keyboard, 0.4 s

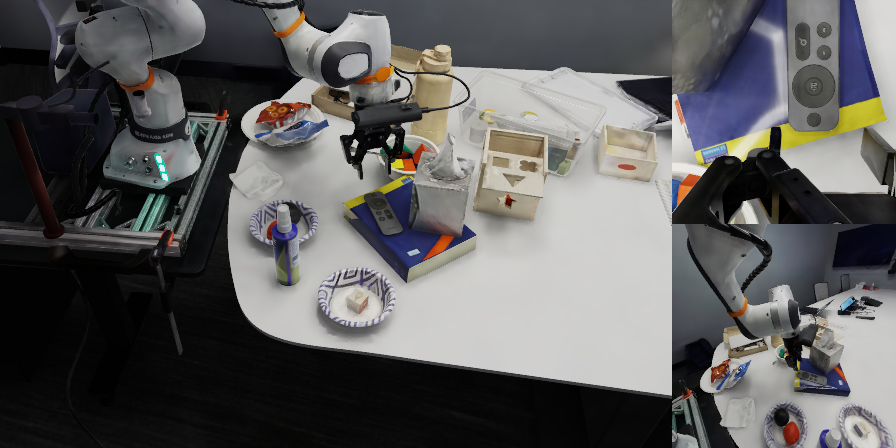R 86 859 1071, 8 97 -23, -97 2 -26, 61. Camera 969, 0 69 73, 100 0 0

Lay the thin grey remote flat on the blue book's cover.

> a23 r42 w11
